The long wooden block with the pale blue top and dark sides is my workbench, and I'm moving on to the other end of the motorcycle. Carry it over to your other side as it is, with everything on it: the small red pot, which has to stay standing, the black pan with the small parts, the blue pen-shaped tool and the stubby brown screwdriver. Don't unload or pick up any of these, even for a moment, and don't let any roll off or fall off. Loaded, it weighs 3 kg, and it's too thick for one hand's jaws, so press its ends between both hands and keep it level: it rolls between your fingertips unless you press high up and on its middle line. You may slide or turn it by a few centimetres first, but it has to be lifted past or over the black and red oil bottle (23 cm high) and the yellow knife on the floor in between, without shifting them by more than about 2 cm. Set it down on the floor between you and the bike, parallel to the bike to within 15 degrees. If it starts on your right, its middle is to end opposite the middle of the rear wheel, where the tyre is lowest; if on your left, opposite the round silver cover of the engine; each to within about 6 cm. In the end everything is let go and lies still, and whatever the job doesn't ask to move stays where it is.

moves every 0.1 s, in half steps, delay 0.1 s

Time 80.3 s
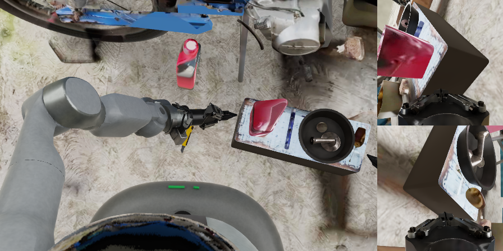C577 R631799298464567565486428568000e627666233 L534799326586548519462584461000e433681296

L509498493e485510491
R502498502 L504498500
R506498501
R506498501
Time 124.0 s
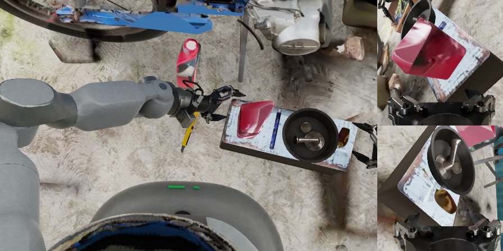C577 R615789310449566555483430569099e627656243 L533789330577562514452572449097e415681292

R463500516503498508500 L546478481497504490500
R467500513503496506500e492508519 L540482482499504492500
R500500500500500500500 L500500500500500500500
L500500500
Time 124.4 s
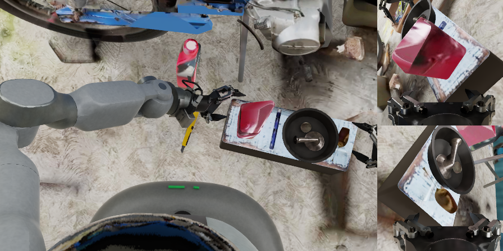C577 R615789310449566555483429569099e626657243 L532790330578562514452572449097e415681292

R496498502 L523490492
R496498502 L519490492
R496498502 L512492495
R496498502 L512492495
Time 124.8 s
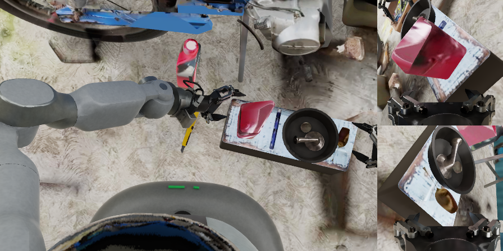C577 R615789310449566555483430569098e626657244 L533790330577562514452571449097e415681292

R496498502 L512492495
R484496506502498504500 L523486488499504494500
R473496511503498506500 L534480480497504492500
R465496514503498506500 L542478476497504492500
R457494516501498508500 L549474471497506490500
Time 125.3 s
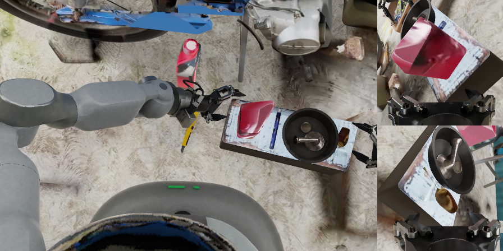C577 R615789310449566555483429568098e626657244 L533790330577562514452571449097e415681292

R457494514501498508500 L547474471497506490500
R459494512503498508500 L547474471497506490500
R459492512503498510500 L547474471497506490500
R459492512501498510500 L547474471497506490500
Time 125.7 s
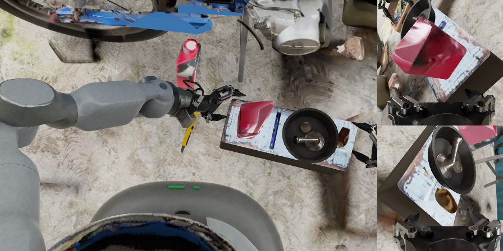C577 R615789311450566556482429569099e626657244 L533790330577562514452571449097e415681292

R459494512501498510500 L547474471497506490500
R459494512501496508500 L547474471497506490500
R459492512501496508500 L547474471497504490500
R459492512503498508500 L547474471497504490500
R459492512503498510500 L547474471497506490500
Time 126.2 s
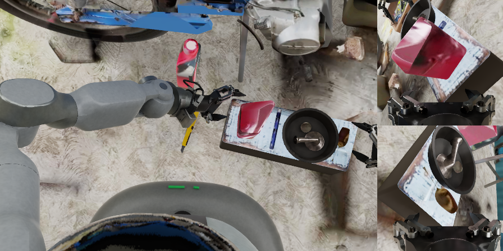C577 R615789311450567555482430569099e626657244 L533790330577562514451571449097e415681292

R459492512501498510500 L547474471497506490500
R459494512501498510500 L547474471497506490500
R459494512501496510500 L547474471497506490500
R459492512501496510500 L547474471497504490500
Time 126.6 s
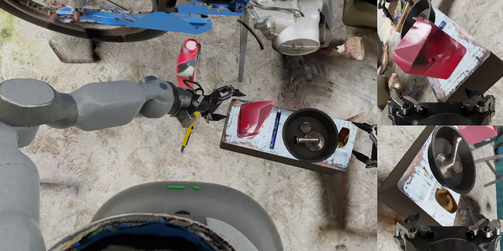C577 R615789311450566556483429569099e626657244 L533790330577562514451571449097e415681292

R459492512503498508500 L547474471497504490500
R459492512503498508500 L547474471497506490500
R459492512501498510500 L547474471497506490500
R459494512501496510500 L547474471497506490500
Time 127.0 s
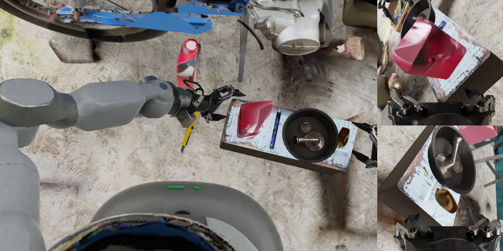C577 R615789311450566556483429568099e626657244 L533790330577562514451571449097e415681292

R459494512501496510500 L547474471497506490500
R459492512501498510500 L547474471497506490500
R459492512501498508500 L547474471497504490500
R453492515503498510500 L553470469497506490500
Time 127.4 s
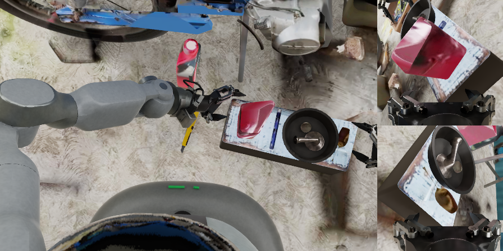C577 R615789311450566555483430569099e626657244 L533790330577562514451571449097e415681292

R447492517503496512500 L559468464497506488500
R443490518503496512500 L562466462497508486500
R438490520503496512500 L568462459497508486500
R438490520503496512500 L568464459497508486500
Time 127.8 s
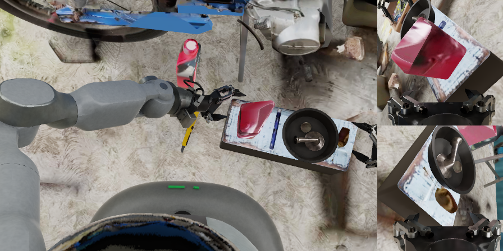C577 R615789311450566556483429569099e626657244 L533790330577562514451571450097e415681292

R440490520501496514500 L566464459497506486500
R440490520501496514500 L566464459497506486500
R438490518503496512500 L568464459497508486500
R438490518503496512500 L568464459497508486500
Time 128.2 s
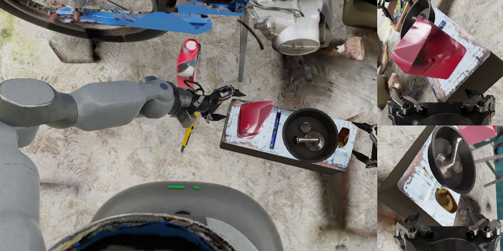C577 R615789311450566556483429569099e626657244 L533790330577563514451571450097e415681292

R440490520503496514500 L566464459497508486500
R440490520501496514500 L566464459497508486500
R440490520501496514500 L566464459497508486500
R451492515501496510500 L555470466497506488500
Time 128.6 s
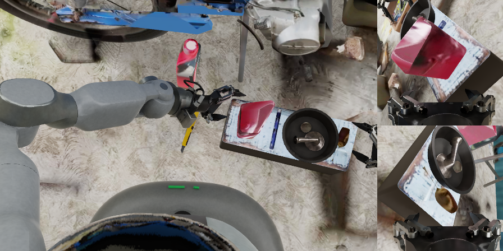C577 R615789311450566556483429569099e626657244 L533790330577563514451571450097e415681292

R465494512501496508500 L542476474497504490500
R463492512501496508500 L544476474497506490500
R461492512501498508500 L546474473497506490500
R461492512503498508500 L544474474497504490500
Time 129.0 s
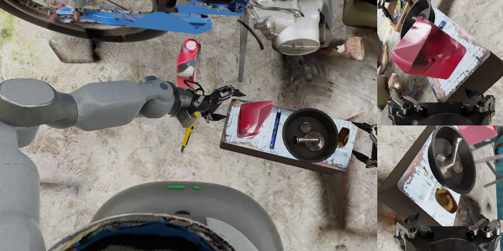C577 R615789311450567555482430569099e626657244 L533790330577563514451571450097e415681292

R461492512503498510500 L546474473497504490500
R461492512503498510500 L546474473497504490500
R461492512501498508500 L544474474497504490500
R477494506501498506500 L530482483499504492500
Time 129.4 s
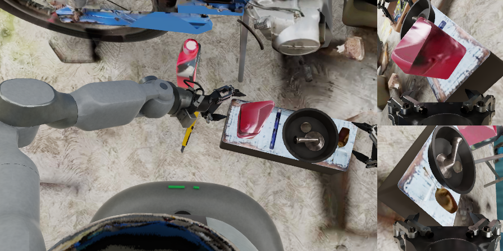C577 R615789311450566556483429569099e626657244 L533790330577562514451571450097e415681292

R488496503500498504500 L519488490499502494500
R490496503 L517488490
R500498500 L507490493500502496500
R506498497 L500490496
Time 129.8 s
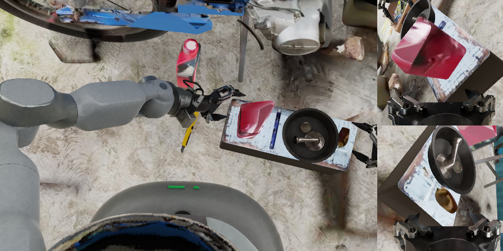C577 R615789310449566555483429569099e626657244 L533790330577562514452572450097e415681292

R512500497500500500500 L496492498
R516500496 L492496501
R516500496 L490500503
R520502494e497500508 L486502505
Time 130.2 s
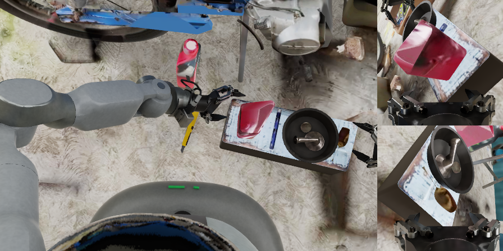C577 R616789310448565555484429568097e626658245 L532788330579560513453572450097e414681292

R521502492e497502508 L480502506
R521504490 L479504508
R518502494 L482504506
R515504492 L488502505
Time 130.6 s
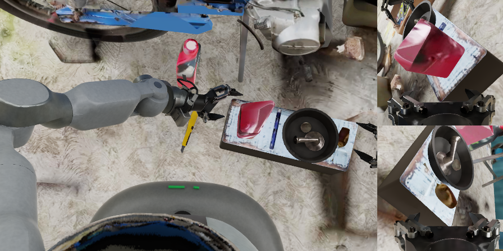C577 R618788310448565556484429568097e625659246 L530788330579560513453572450097e413680292

R511504493 L488502505
R509504493 L492502503
R508502495 L492504503
R508502495 L492504503
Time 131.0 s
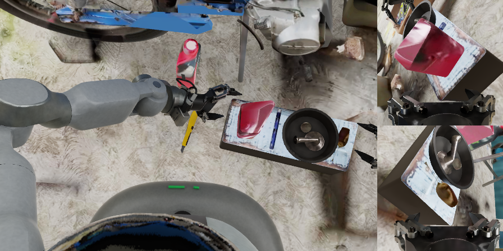C577 R619789310448565556484429568097e625659246 L530788330579560513453572450097e412680292

R507502493 L492504503
R507502493 L492504503
R508502495 L492504503
R510502495 L492504503
R510502495 L494502505
R510502495 L496502502
R510502495
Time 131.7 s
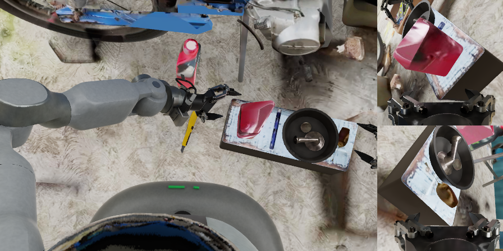C577 R619789310448565555484429568097e625659246 L529788330579560513452572450097e412680292

R510502495
R508502495
R506502495
R504500498
hold
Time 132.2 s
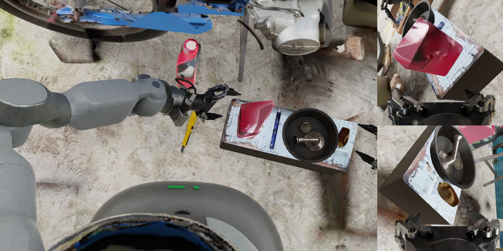C577 R619789309448565555483429568097e625659245 L529788330579561513452572450097e412680292

hold
hold
hold
R506500497500500500460 L494502503502498500460
R512502495500502500460 L486502503502496500460
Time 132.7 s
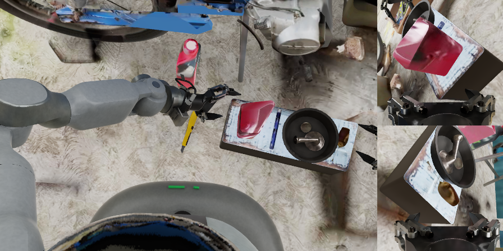C577 R620789309449566555483429568092e625659245 L529788331579560513453573450092e412680292

R517506488500502500460 L481508494504496498460
R516510482500502500460 L481510488506498495460
R512516479500502500460 L478518482506498495460
R506518479500500500460 L478520484506496495460
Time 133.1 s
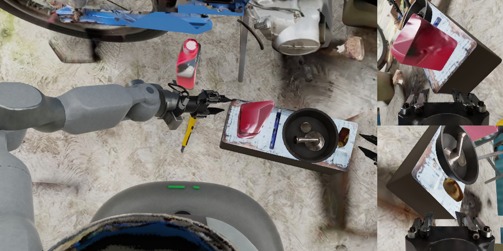C577 R623790306450566556484429569036e625661244 L525790331579558518455575452035e409681290

R502520478500500500471 L484524480506496495473
R500520480500502500486 L486524479506496497489
R499514488 L491516487
R495510494 L495514488502498498500
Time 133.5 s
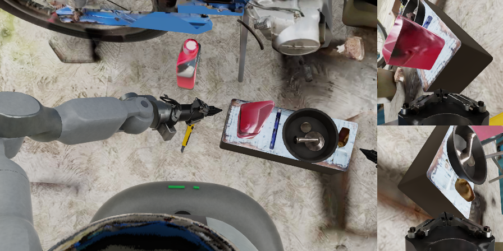C577 R624794301450566556484430569000e624664244 L521794328580556523458579454000e407684287

R496510496 L499512490504498496500
R493512491 L497516486
R496508496 L499510492
R494506499 L504508496502500500500
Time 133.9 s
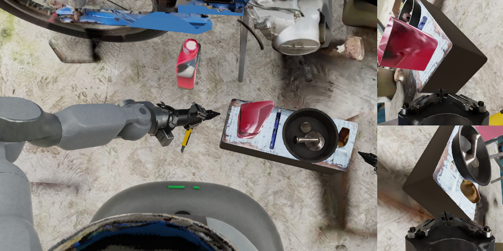C577 R623796299450566556484430569000e623666243 L520797326581554524460580455000e407686285

R490508501 L505510493504498498500
R490508499 L503510490
R488506501 L503510492
R490504503 L508506497
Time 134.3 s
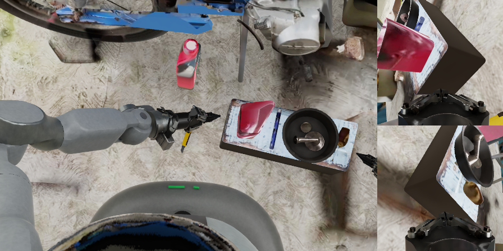C577 R623798299451566556484430569000e623667244 L520798325581553526461581456000e408688284

R490504503 L508502497
R492502503 L504500498
R494502501
R496502502
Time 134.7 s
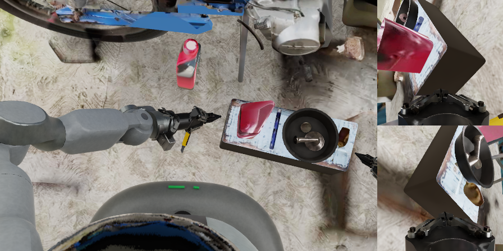C577 R622798299450566556484429569000e623667244 L521799325581553526461581456000e409688284

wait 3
Le516484520
Le532468541
Le541460548
Le545462544
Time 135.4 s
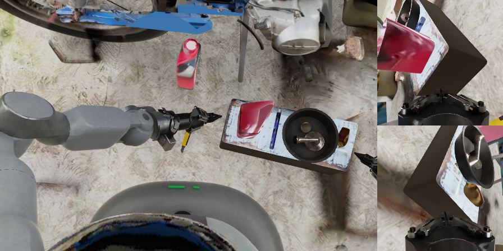C577 R621798299450566556484429569000e623668244 L522799325581552527463581455000e413685289

L498504498e550464539
L498502498e554466537
L496502500e558466532
L496502500e557470526
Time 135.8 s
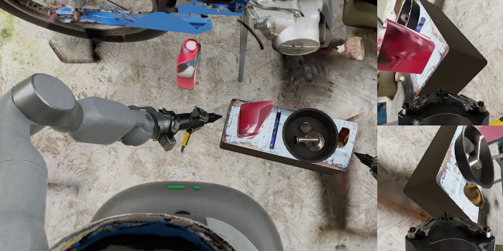C577 R621798299450566556484429569000e623668244 L522799325581552527463581456000e422678296

L498504496
L496502498
L496500502
L498498504
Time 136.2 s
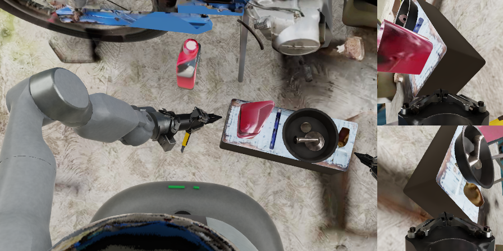C577 R621798299450566556484429569000e623667244 L521799324581553526461581456000e429675299

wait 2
R492498501 L506498501
R486498503 L512500499
R488498503 L512500497
R494498501 L510500499e485510493
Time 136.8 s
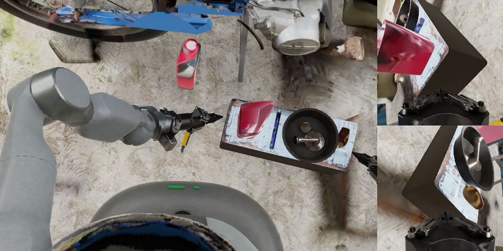C577 R619798300450566556485429569000e623667244 L523799324581552526462581456000e429675299

R496498500 L506502497e479512490
L504500500
hold
R498500502 L506500497
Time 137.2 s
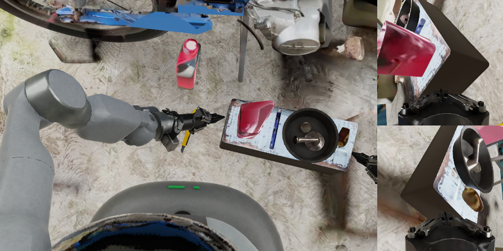C577 R618798300450566556485429569000e623666244 L524799324581552526462581456000e427676298

R492500503 L511498493
R486498503500500502500 L515498490500502498500
R490498503 L513498491e489510493
R492498503 L506498497e485508493
